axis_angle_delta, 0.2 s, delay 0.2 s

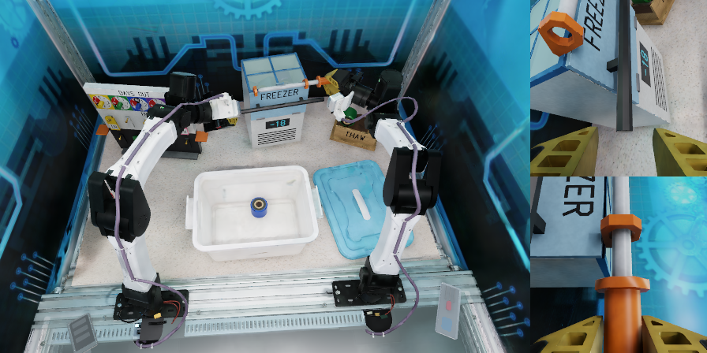R 550 -228 297, 62 78 0, 0 0 100, 21. L 476 61 256, 47 -73 -51, -81 -13 -57, 35. Camera -183 2 945, 53 -3 -85, -5 -100 0

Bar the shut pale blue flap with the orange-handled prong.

right position: -0.1 1.1 0.0; rotation: 0.86 0.32 -0.40 0.2; gripper: 0.0
left position: 0.0 0.0 0.0; rotation: -0.54 0.16 -0.83 0.1; gripper: 3.6
